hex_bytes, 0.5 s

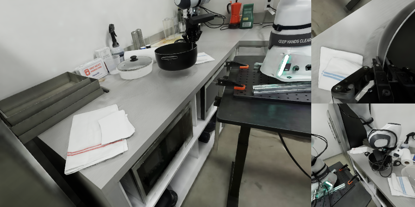R 173 305 1029, -1 100 -3, -92 -2 -40, 9. Camera 439, -9 54 84, 99 17 0

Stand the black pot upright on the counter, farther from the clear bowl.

7EF7C99638018007F0FFB
